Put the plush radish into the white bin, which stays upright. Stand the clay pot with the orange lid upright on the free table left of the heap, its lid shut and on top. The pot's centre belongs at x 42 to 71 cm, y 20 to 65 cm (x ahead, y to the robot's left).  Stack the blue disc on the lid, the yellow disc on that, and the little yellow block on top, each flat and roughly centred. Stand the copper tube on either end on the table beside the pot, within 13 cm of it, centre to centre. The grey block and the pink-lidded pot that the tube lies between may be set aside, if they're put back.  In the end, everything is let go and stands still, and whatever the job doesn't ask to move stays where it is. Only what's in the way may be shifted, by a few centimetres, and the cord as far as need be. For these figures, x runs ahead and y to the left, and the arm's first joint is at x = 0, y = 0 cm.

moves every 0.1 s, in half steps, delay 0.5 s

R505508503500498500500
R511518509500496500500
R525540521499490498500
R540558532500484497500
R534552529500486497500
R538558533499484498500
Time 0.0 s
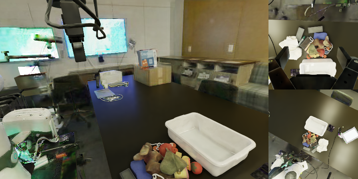C518 R467509330501600504541503409088e349450307

R542562535500484497500
R548566538500482497500
R550574541500480497500
R552576540500478497500
R552576540500478497500
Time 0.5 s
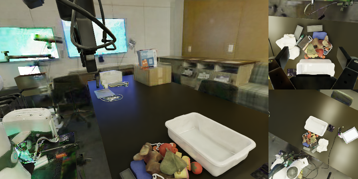C518 R472517334501600504546503411088e354447307

R552578540500480497500
R553578542500480497500
R553576542500480497500
R553576542500480497500
R554578543500478497500
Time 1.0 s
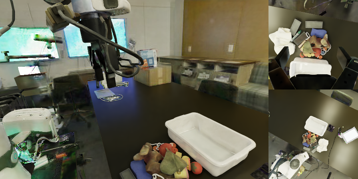C518 R480530341503600503556501417088e363443309

R553576542502480499500
R554576543502480499500
R557576543502480499500
R562574542502480499500
R563574544500480497500
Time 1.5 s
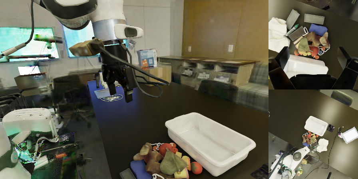C518 R488543347504600502564499423088e376439313

R566574544499480498500
R566574544499480498500
R567574546499480498500
R569576544500480497500
R569576544500480497500
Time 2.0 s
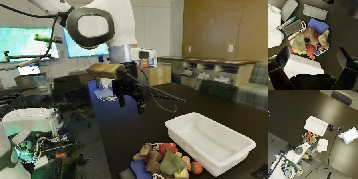C518 R495558355505600503573498432088e392437320

R569576544500480497500
R567576546500480497500
R567576548499480496500
R566578551499480496500
R566578551499480496500
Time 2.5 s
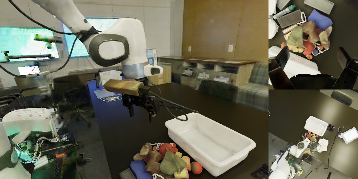C518 R505573362506600503581497442088e410440330

R566578551500480497500
R568578550500480497500
R570580549500480497500
R568578547502480496500
R569580544502482496500
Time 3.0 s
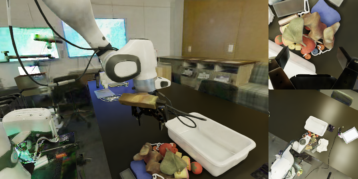C518 R513585369507600503587495450088e423445339

R566576541502484496500
R561568538502486496500
R553554532503488497500
R543546526503492497500
R536538522503494497500
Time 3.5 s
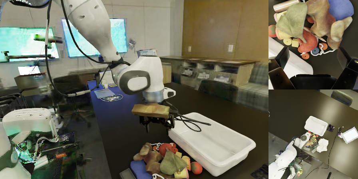C518 R521599376508600502592494461088e436455347

R530532517503494497500
R526526515503494497500
R523522515
R522516513
R517516511
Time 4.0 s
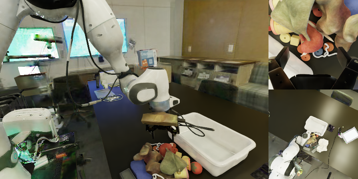C518 R528611381508600502594493468088e445465352

R512516508
R509514505
R509510505
R511504507
R511500507
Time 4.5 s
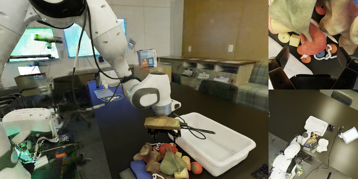C518 R530616382509600503595493470088e448469353

R512498508
R512498508
R512498508
R511498507
R511498507
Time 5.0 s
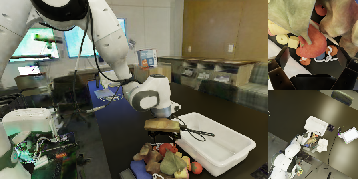C518 R530618382509600503595493470088e449471354

R509498505
R508500506
R507500505
R507500505
R505500503
R505500503
R503500503
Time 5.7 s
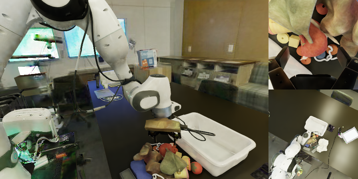C518 R531618383509600503595492470088e450471353

R503500503
hold
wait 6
R505506503
R509512505
R509526505
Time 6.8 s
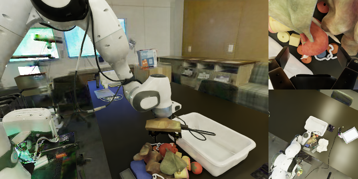C518 R531618383510599504595492470088e450471353

R508540506
R505552506
R505558506
R506554508
R507538505
R507530505
R507522505
R505520503
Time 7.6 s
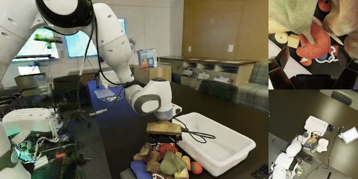C518 R532623384509599504595492471088e452475354

R505520503
R504518502
R501516502
R496516501
R494512500
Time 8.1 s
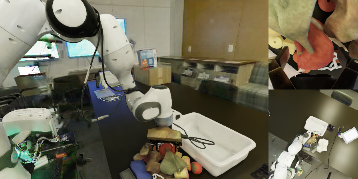C518 R532631385509599504595492471088e455481355

R496508501500502500460
R497504500500502500460
R499500498500502500460
R500500500500500500460
R500500500500500500460
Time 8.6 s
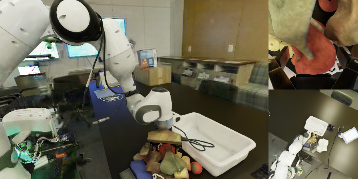C518 R532634385509599504595492471088e456483356

R497500500498500501460
R497500500498500501460
R497500500498500501460
hold
hold
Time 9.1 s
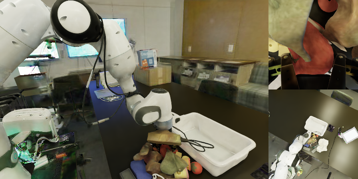C518 R532634385510599504595492471057e457484356

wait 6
R493494495
R489490493
R489472493
R488456492
R488424492
R485396489
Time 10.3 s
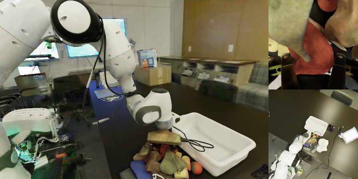C518 R532634385509599504595492471057e456483356

R483370486
R477352482
R490352488499502498490
R500358494499502496490
R524384506499500493490
R541410515501500492490
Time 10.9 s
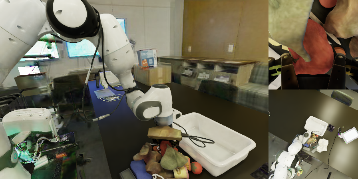C518 R533628386509599505595493471057e454479355

R559444524501498489490
R575468531503498487490
R579484533503498487490
R588496536503498487490
R593504539503496487490
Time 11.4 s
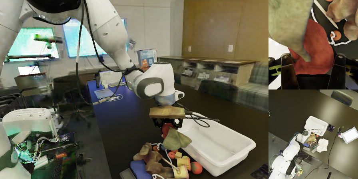C518 R537604388511599506596491472057e447466352

R596506542503496487490
R600506544503496487490
R602506547504494486490
R600506544505494488490
R598518546505494488490
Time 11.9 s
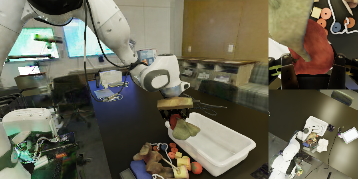C518 R548598394518598508595485473057e448468352

R598532543504494489490
R581532531502494490490
R574550526504496492490
R569564523502496493490
R561560520503496495490
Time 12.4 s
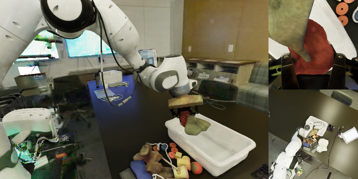C518 R564598402525596511594478475057e454479356

R553572516503496495490
R546580511
R538580508
R536574506
R534564506
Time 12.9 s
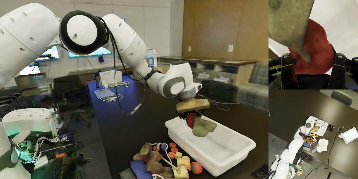C518 R575606408529595512594474476056e459493358

R531552506
R527540504
R524524501
R521518500
R520514499
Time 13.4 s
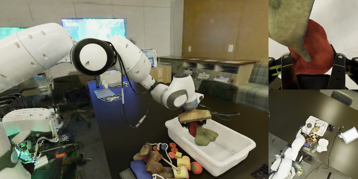C518 R579622410530595513594474477056e463509359

R517514499
R516516497
R514514498
R512514495
R509512495
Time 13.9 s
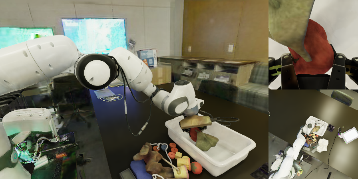C518 R580628410530594513594473477056e464518359

R509506495502500499532
R509502495502500499532
R510498497502500499532
R510496497502500499524
R509496495502500499515
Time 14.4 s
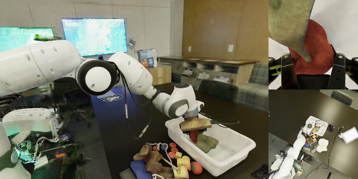C518 R581631411530594513594473477056e464522359

R509498495502500499506
R509498495
R509498495
R509498495
R508500494
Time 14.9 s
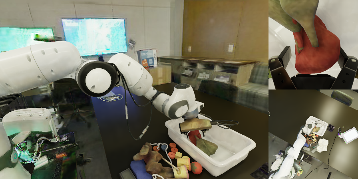C518 R581632411530594513594473477088e464522359

R508500494
R506500495
R506500498
R506500498
R506500498
R506500498
R506498498
R506498498
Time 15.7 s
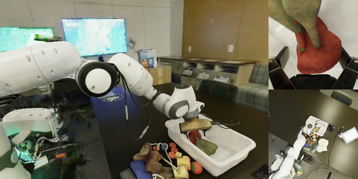C518 R581632410531594513593473477088e464523359

R506498498
R505500496
R505500496
R505500496
R505500496
R503500497
R503500497
R503500497
R504500499
R504500499
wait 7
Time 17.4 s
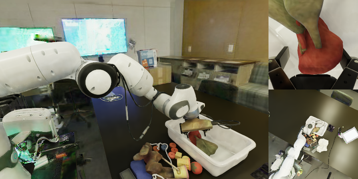C518 R582632410531594513593473477088e464523358

hold
R492488496
R484478493
R474450488
R465422483
R450388474501504504500
R436364467504510507500
R428358458507520515500
R422362451511530519500
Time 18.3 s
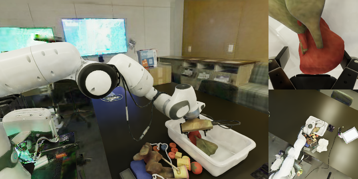C518 R582631410531594514593472477088e464520358

R416390440513538525473
R415416433516542528473
R420450429517546530475
R426476427517548530486
R432492429517548530495
